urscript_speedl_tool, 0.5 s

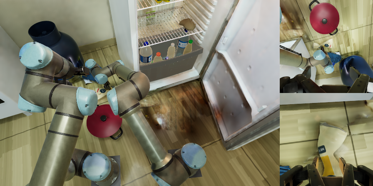R -286 1117 772, 23 97 6, 26 -1 -97, 52. L -311 584 470, -5 88 48, -99 0 -11, 87. Camera 1187, -2 85 53, 100 2 0

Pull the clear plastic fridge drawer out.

speedl(in_tool([0.009, 0.003, -0.010, 0.07, 0.02, -0.04]), a=5) # right
rq_move(103) # right
speedl(in_tool([0.000, 0.000, 0.000, 0.00, 0.00, 0.00]), a=5) # left
rq_move(1) # left
